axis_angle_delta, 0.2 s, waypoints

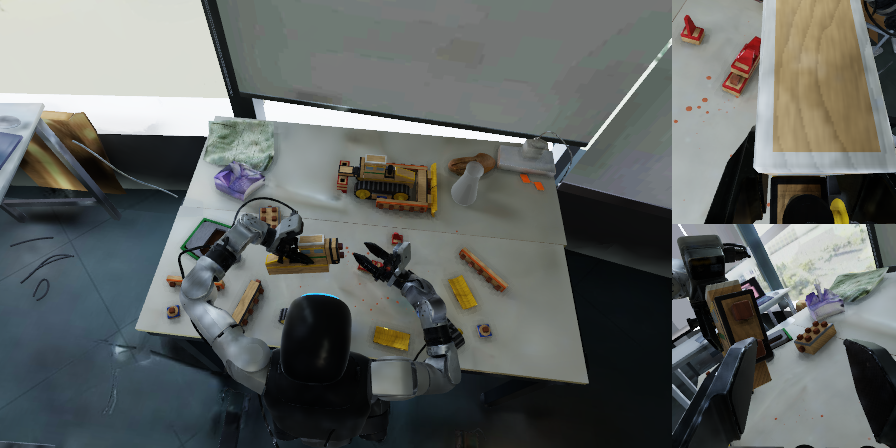R 321 -76 177, 56 82 10, 77 -47 -43, 50. L 302 54 171, -11 -85 -51, -97 -3 26, 31. Camera -153 -39 1107, 51 3 -86, 7 -100 0

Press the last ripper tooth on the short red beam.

right position: 1.5 -2.4 -1.3; rotation: -0.56 0.51 -0.65 11.5; gripper: 5.1
left position: 0.0 0.0 0.0; gripper: 0.0
